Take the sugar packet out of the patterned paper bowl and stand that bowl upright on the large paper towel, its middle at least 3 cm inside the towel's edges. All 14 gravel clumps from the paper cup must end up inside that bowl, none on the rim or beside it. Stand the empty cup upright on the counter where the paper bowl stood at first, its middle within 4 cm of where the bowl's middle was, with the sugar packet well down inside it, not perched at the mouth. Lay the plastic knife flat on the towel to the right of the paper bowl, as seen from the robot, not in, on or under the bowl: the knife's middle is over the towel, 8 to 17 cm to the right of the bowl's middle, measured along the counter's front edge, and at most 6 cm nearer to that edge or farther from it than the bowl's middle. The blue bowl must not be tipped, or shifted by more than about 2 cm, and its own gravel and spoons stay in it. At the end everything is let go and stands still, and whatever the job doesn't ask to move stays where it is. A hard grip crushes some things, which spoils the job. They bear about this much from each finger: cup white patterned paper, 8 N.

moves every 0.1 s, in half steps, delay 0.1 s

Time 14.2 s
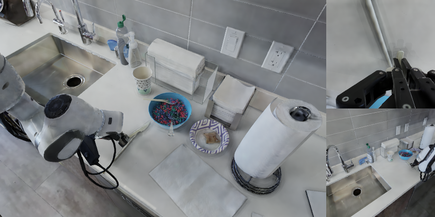C552 R467676349533591527436500577008e405530295

R538460401
R531468426
R533472432498496499491
R533474433498494499491
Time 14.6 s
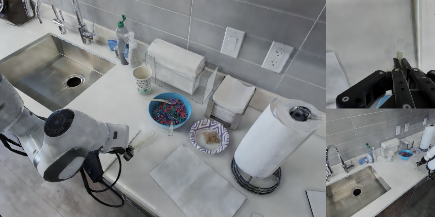C552 R474674337532591527436500577008e410528284

R539474428498494499491
R534476436
R540476432
R543478434496496500491
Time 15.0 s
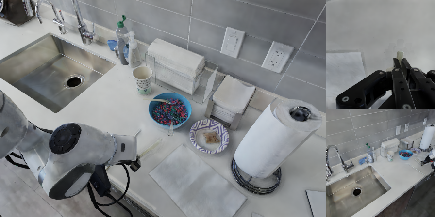C552 R481673328533590529435499576008e415527275

R549480430496494500491
R542482437496496500491
R547488435494496500491
R550494439493496501491
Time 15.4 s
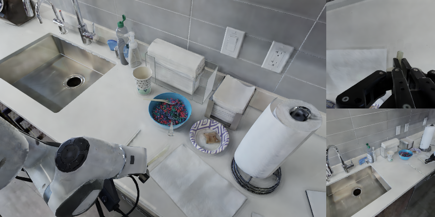C552 R488670318533590530435499576008e418528265

R557498437495496502491
R547498450495496502491
R555502447495496502491
R559504449495496502491
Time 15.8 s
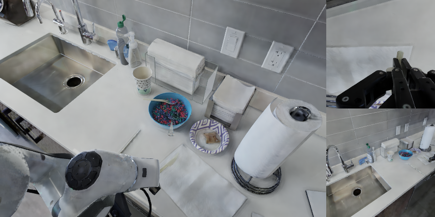C552 R497670310533590529435499576008e420529255

R566504447495494502491
R553506457495496502491
R557508457495496502491
R559510458495494502491
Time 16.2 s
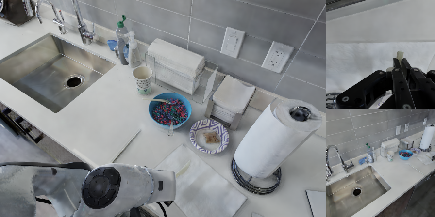C552 R506669303534590529435500576008e423532246

R569508455495494502491
R555508462495494502491
R558510460496494505491
R558512460496494505491
